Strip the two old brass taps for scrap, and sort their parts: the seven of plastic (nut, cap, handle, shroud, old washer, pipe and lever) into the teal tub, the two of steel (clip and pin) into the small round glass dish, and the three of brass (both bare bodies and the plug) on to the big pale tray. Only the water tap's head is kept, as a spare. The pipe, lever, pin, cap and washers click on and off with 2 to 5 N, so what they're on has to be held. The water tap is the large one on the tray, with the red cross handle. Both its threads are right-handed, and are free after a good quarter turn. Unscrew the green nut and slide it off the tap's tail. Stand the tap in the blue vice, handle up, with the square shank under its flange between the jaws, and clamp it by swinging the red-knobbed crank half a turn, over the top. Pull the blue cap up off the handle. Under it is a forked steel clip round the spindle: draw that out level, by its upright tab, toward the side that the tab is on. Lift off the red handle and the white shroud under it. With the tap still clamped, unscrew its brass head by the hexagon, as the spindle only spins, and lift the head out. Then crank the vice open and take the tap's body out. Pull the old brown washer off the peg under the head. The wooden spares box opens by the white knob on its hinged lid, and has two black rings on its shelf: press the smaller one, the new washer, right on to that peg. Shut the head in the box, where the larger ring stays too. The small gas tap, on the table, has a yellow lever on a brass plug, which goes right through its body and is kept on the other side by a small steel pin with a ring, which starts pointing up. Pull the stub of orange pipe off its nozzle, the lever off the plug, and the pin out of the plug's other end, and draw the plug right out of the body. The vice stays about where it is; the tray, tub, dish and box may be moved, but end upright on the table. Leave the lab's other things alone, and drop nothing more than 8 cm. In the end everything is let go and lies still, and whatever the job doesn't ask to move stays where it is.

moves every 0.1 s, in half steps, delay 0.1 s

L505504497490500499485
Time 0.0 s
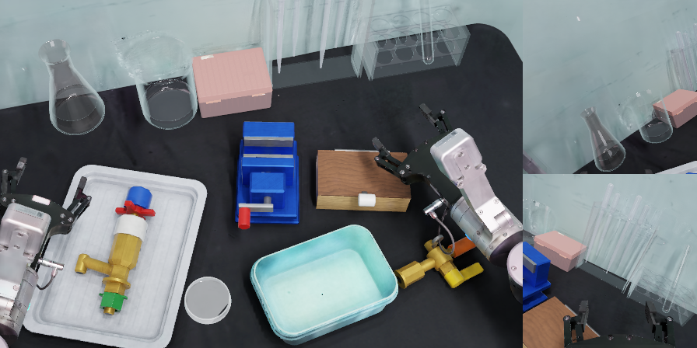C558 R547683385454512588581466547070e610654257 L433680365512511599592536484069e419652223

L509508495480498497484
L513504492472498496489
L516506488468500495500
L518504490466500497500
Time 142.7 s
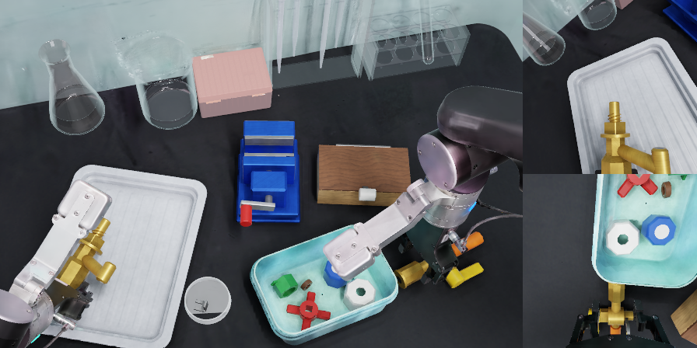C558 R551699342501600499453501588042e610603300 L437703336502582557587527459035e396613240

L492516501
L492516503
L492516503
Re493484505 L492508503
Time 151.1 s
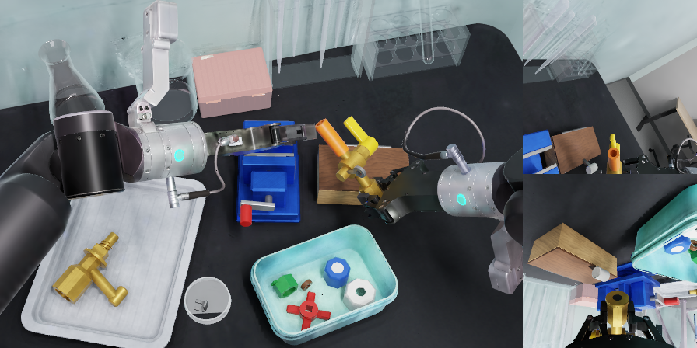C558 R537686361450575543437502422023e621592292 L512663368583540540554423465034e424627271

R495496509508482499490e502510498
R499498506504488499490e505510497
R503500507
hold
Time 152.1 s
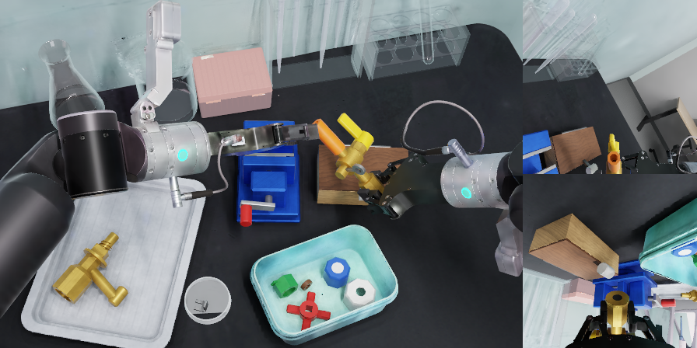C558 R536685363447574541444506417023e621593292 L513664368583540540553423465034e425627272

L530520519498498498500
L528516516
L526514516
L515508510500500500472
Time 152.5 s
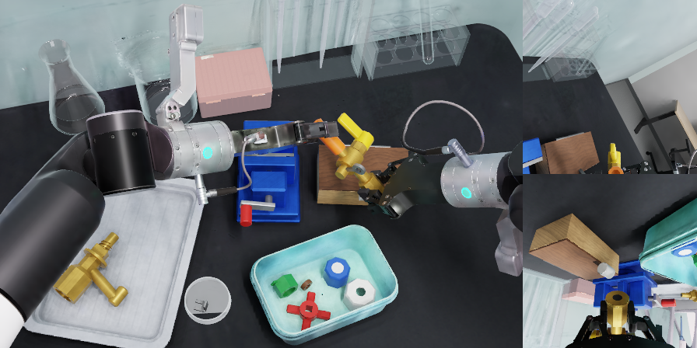C558 R536685363447574541444506417023e621593292 L520668372583539540552421467034e431629275

L503502505500500500472
L497500504500500500482
L498500502500500500491
L498500502500500502491
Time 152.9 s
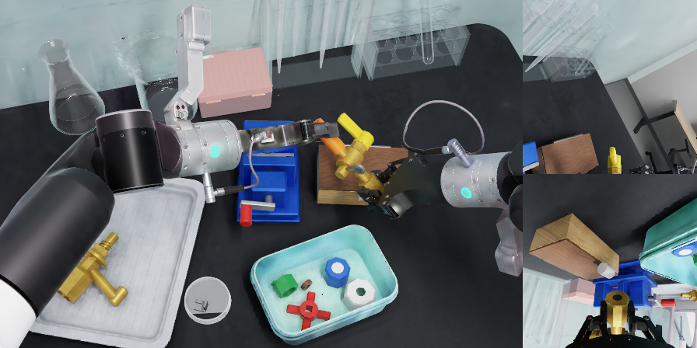C558 R536685363447574541444506417023e621593292 L521668372584538539552421467017e433629276

L498500502500500502491
L489492506
L482484512
L469474520
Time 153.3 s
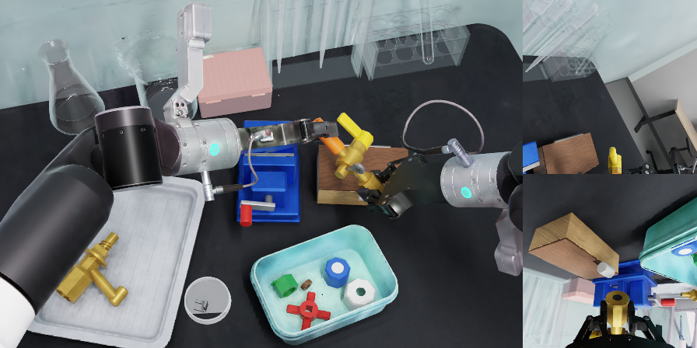C558 R535685363446574541444506417023e621593292 L520667372584539538552421467017e433627276

R505504497 L460466526
R505504497 L471476520
L489490508
hold
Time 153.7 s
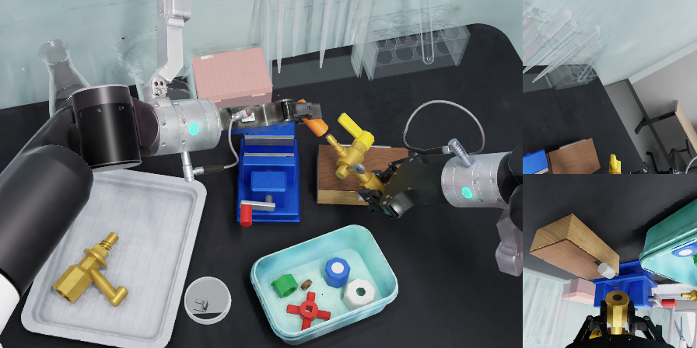C558 R536685363447574541444506417023e621593292 L515663375583539539553422467017e431625277

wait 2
L500480486499496504490
L502462470497492508490
L512484449499492510490
L513522439498492514490
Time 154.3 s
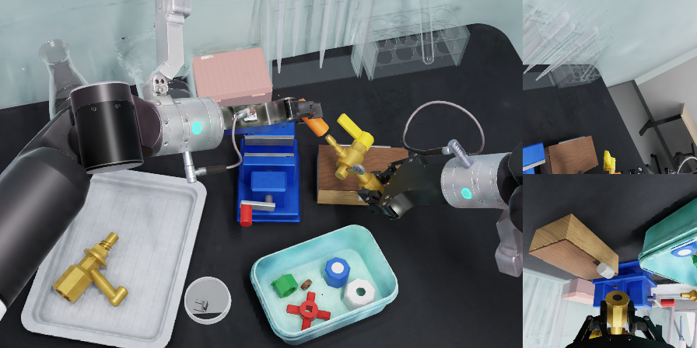C558 R536685362447574541444506417023e621593292 L516659371579544543559424471017e427626273

L514544431494492513490
L513544437496490514490
L513548439496490514490
L513550437496492514490
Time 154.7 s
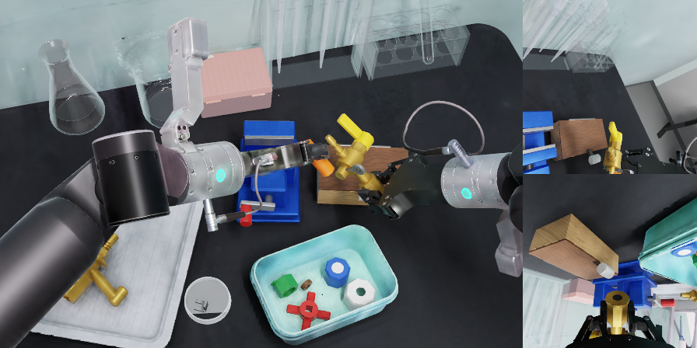C558 R536685362447574541444506417023e621593292 L517668359570554548569431478017e422631267

L510534457497496508490
L510534457497496508490
L507544453496490512490
L513552437494492513490e504534470
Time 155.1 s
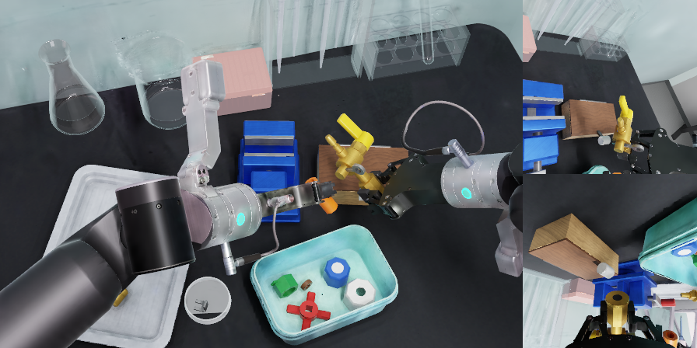C558 R536685362447574541444506417023e621593292 L518676351562560551575436484017e421635263

L511534455497496508490e505526479
L514530458497494506490
L511540453496490512490
L517552438494492513490
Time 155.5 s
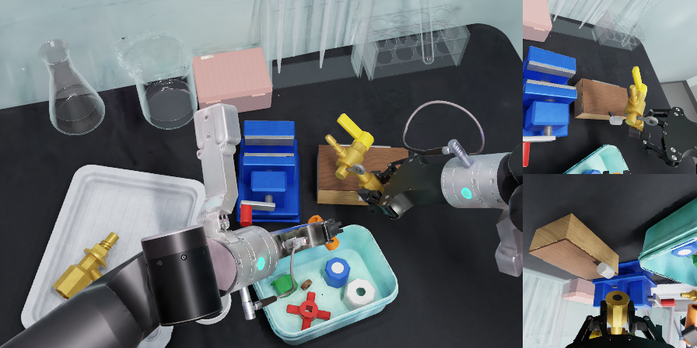C558 R536685362447574541444506417023e621593292 L519684342554566553581442491016e422639259

L517532456497496508490
L513532468497498504490
L508536475499496506490
L508540471497498506490
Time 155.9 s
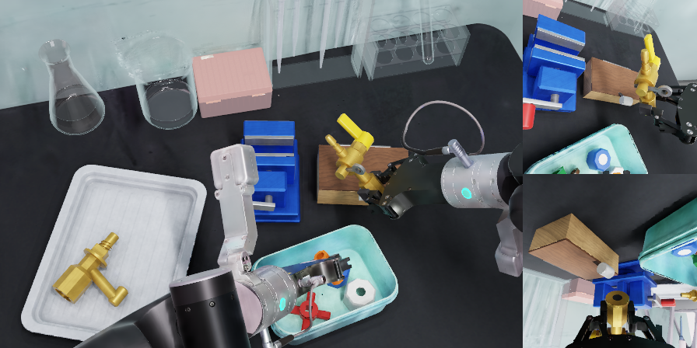C558 R536685362447574541444506417023e621593292 L520691336548570554584446495016e424643257

L510528475497498504490
L506524487
L507520493
L503520496
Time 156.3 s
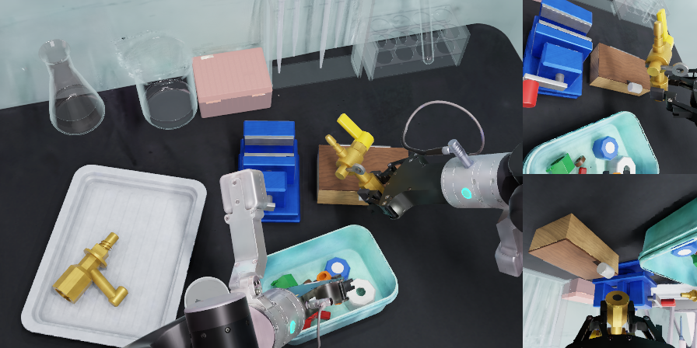C558 R536685362447574541444506417023e621593292 L521696333546571553585448496016e425644255

L503518496
L503518496
L503516496
L502516498
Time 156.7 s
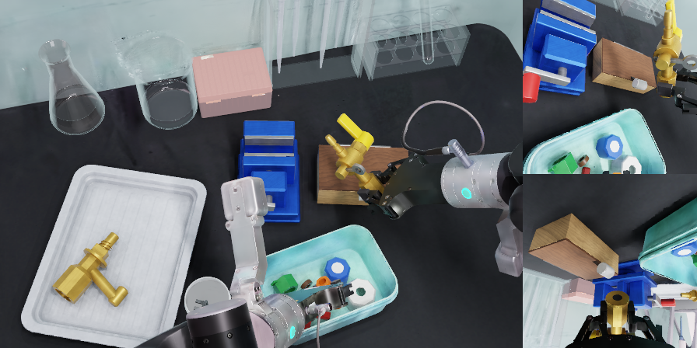C558 R536685362447574541444506417023e621593292 L521699333546571553585448496016e425645255

L502510498
L502506498
hold
hold
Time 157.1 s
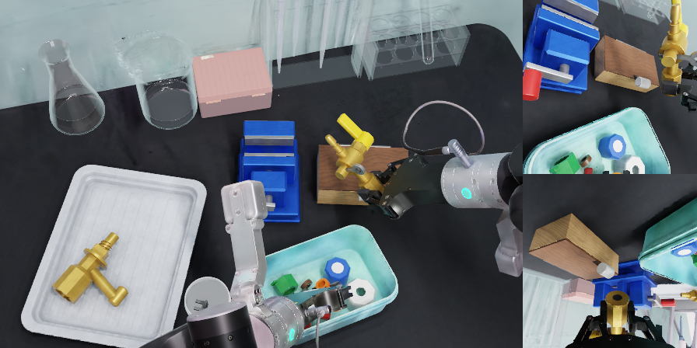C558 R536685362447574541444506417023e621593292 L522701332546571553585448496016e426645255

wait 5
R494496501493506503490
R490490501485512506490
R481482503478516509490 L500500500500500500514
R477478505474520510490 L500500500500500500511
R473476506472520510490 L500500500500500500509
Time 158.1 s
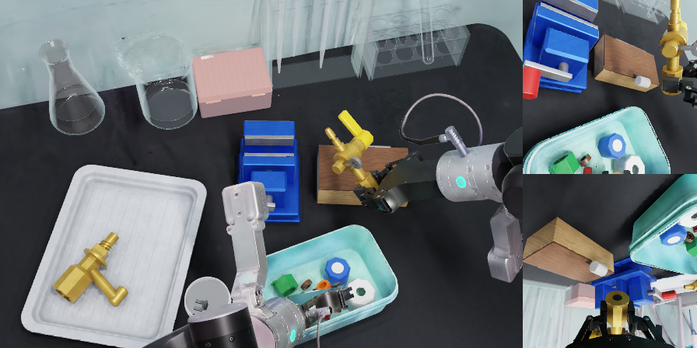C558 R533683362447577535435490425023e619592293 L522701332546571553585448496026e426646255

R475476506472520510490
R475474506472520510490
R475476504470520510490
R473476506470522510490
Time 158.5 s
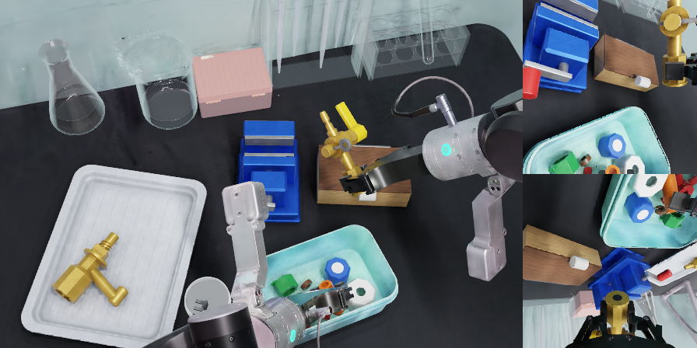C558 R529679362446580527427472438023e616592296 L522701332546571553585448496026e426646255

R475476506472522510490
R475476504472520510490 L500474500
R475478504470520510490 L500450500
R475478504472520510490 L498428514509496495511
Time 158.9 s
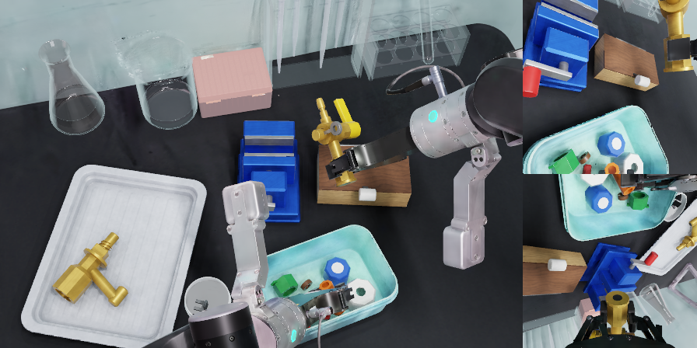C558 R524674362444581517421453461023e612591299 L522697332546571553585448496026e425645255

R475480502472520510490 L492424527515490492511
R484488502483512508490 L493452519511492496507
R483486504483512508490 L492466525515488492500
R480484499473518508490 L488466539524482489500
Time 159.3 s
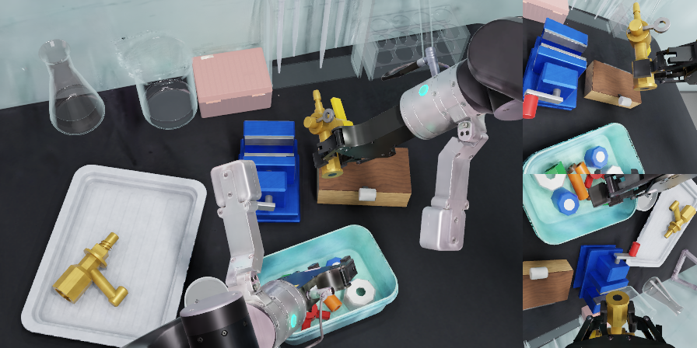C558 R520671363441580512420445477023e609591301 L521687336546565561583445497036e424644255

R473478502470522510490 L488466539526480488500
R473476504470520510490e480508511 L491466537524480487500
R475476504470520512490e480510509 L492468537524480485500
R473478504472522512490 L490468541524478485500
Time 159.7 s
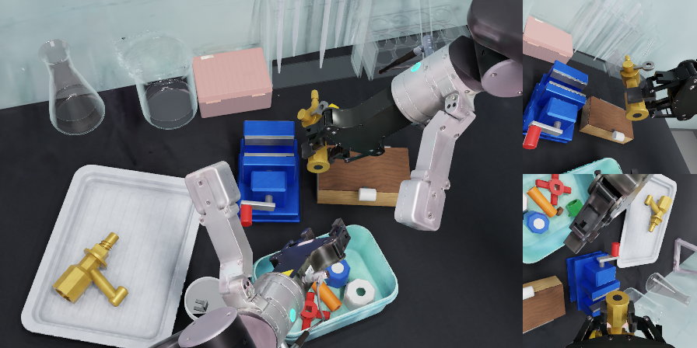C558 R515666363436577503423436506023e604591303 L518678346540545580577437497036e426648252

R476482500470522510490 L488470541524478487500
R478482501472518510490 L491470537524482487500
R485490504483512506490 L495484523513488492500e522518489
R488494502487510504490 L493488519509490493500e522516491
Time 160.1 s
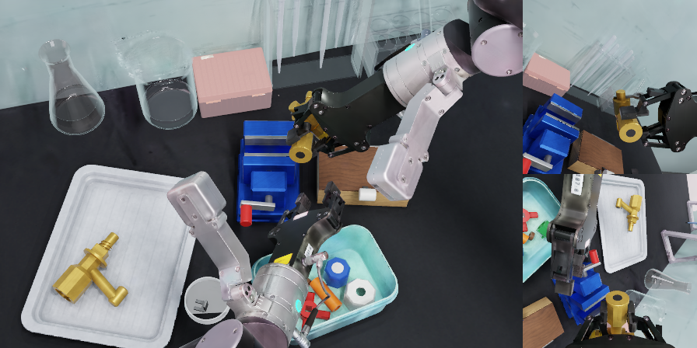C558 R511662363432573498429435527023e601592304 L516672353532528591573431496036e430651250

R486490498485510506490 L493484521511488494500
R488490500485510506490 L493486521513490494500
R490492503489508504490 L498488516509492495500
R492494501493504503490 L494494511505494497500
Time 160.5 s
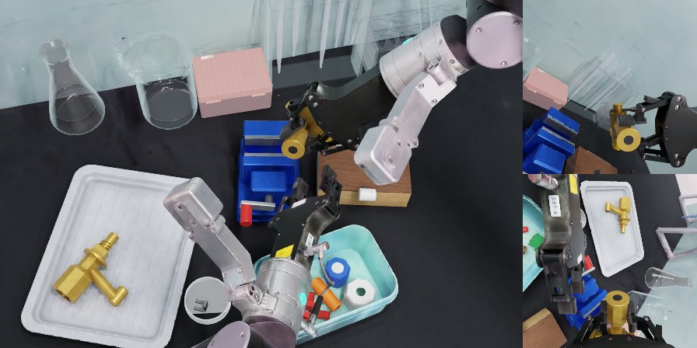C558 R509660363429571496434436538023e600592305 L515669356526520594570429495036e434653250

R492494499493504503490 L497490510507494497500
R490494501491506505490 L494492511507494497500
R490494501491506505490 L498492512507494497500
R492494501491506505490 L496490514507494497500
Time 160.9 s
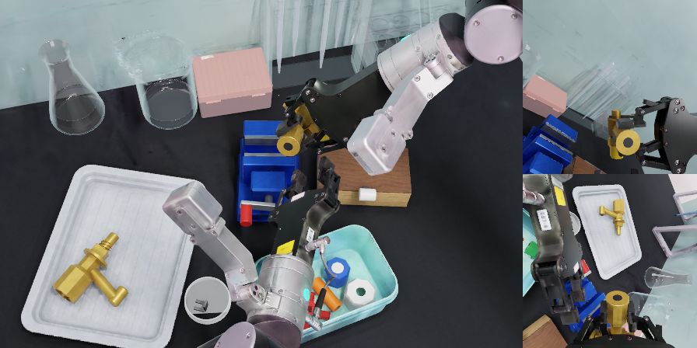C558 R508659363428569495436437543023e600592305 L515668358523516596569428495036e436654250

R492494501493504503490 L497492510505496497500
R496498501 L497496506
R496498499
hold
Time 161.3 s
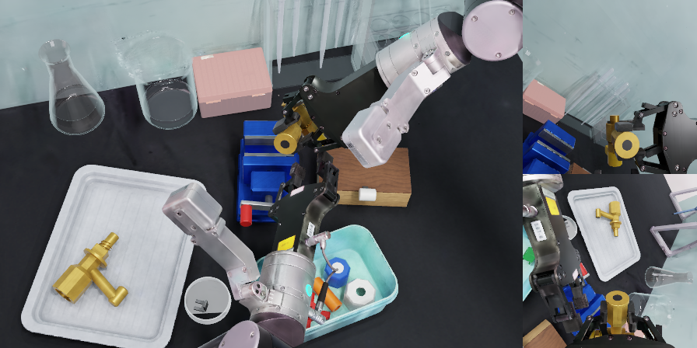C558 R508659363427568494438438547023e599593305 L515667360522513597568427495036e437655250

hold
R496498499
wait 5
L504502515
L508506529498498502500
L509506538
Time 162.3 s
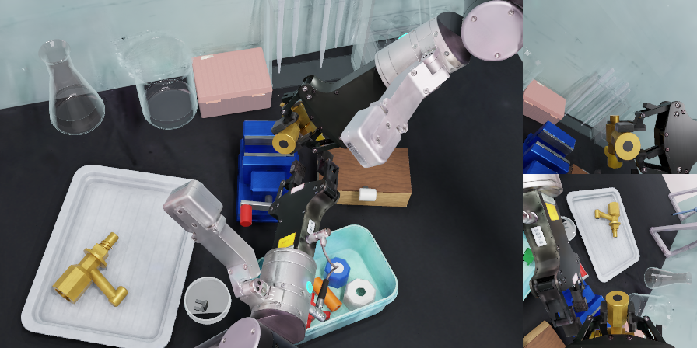C558 R507659363427568494438437547023e599593305 L515668362521513597568427495036e439655252

L510502540498498502500
L507504537
L507500533
L503502519
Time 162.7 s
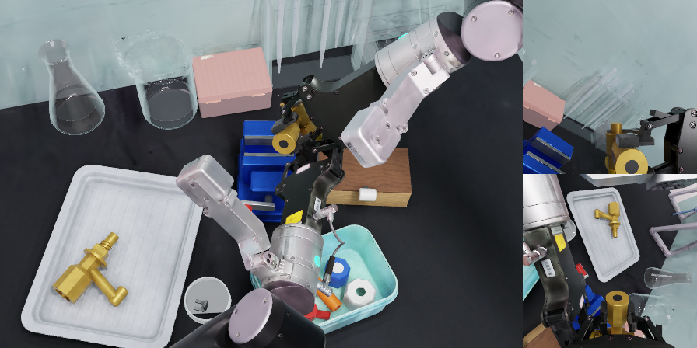C558 R507659363427568494438437547023e599593305 L516669369520514597569427497036e443654255

L503498508500500500472
L502500502500500500472
L500498500500500500481
L500500500500500500488
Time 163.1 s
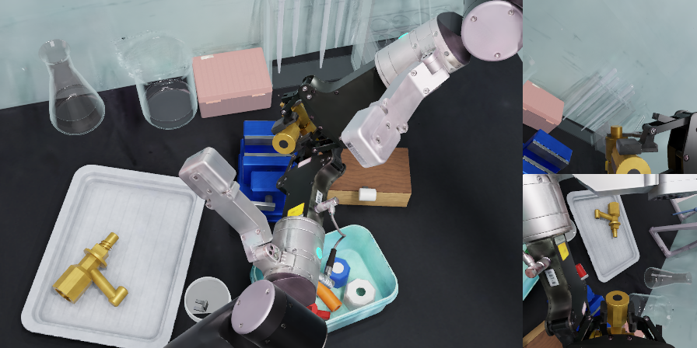C558 R507659363427568494438437547023e599593305 L517669370520514597569427497021e444654256

L500500500500502500488
L500500500500502500488
L505506497
L511508494
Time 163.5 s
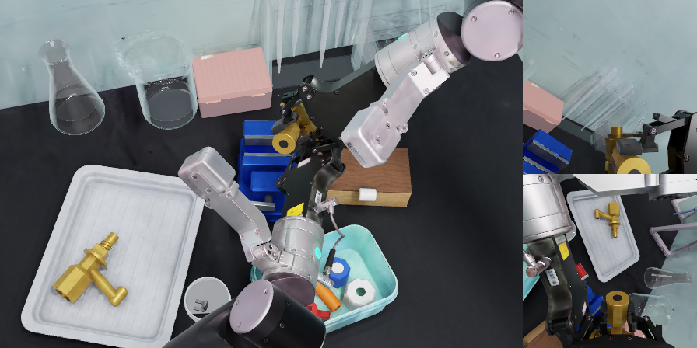C558 R507659363427568494438437547023e599593305 L517669370520514597569427496021e444654256

L511510492
L514514490
L516516488
L516516488
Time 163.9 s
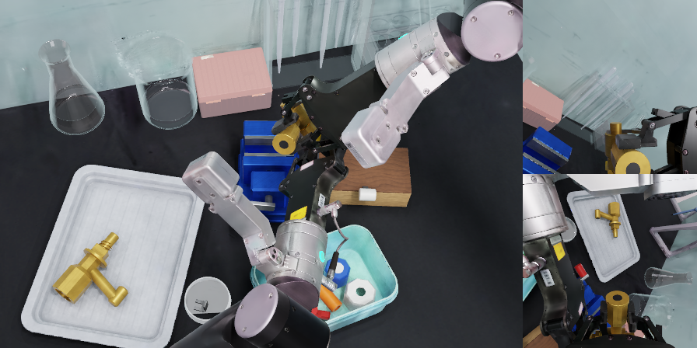C558 R507659363427568494438437547023e599593305 L519670369520514597569427497021e445654256

L511512492
L509510493
L507506497
L504504499
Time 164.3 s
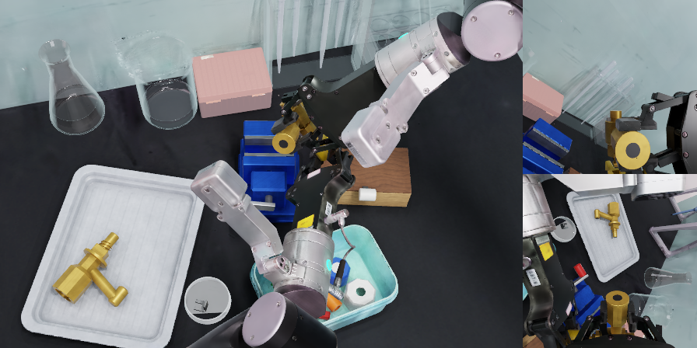C558 R507659363427568494438437547023e599593305 L520672368520514597569427497021e446655255

L502502498
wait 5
L501506482495504505490
L501512466492510511490
L502518448487516516490
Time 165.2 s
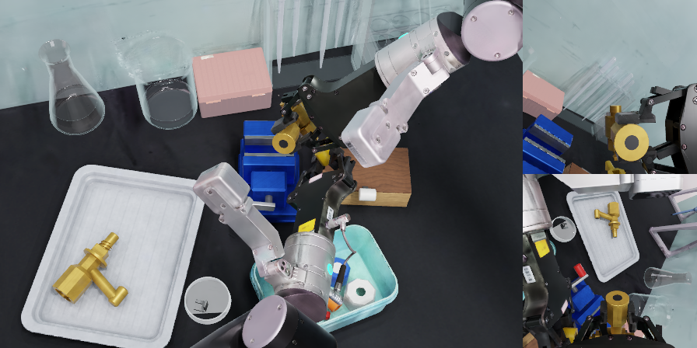C558 R507659363427568494438437547023e599593305 L521673365523518596571430496021e443654254

L499524435485520520490
L500524431485522522490
L498524433485522522490
L498520443485522522490
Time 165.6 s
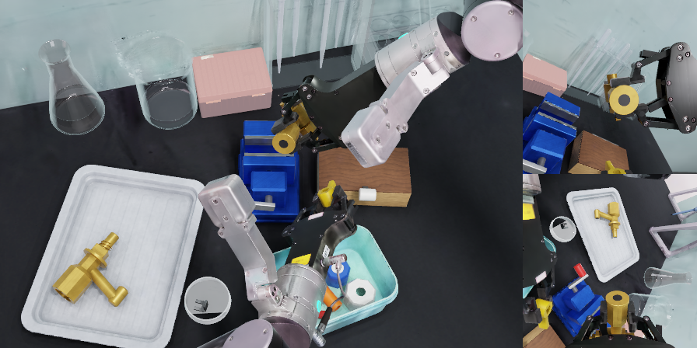C558 R507659363427568494438437547023e599593305 L521679351533533588580441492021e433652252

L495520449487522522490
L493520463487522522490
L491524468484522524490
L488518482486520524490
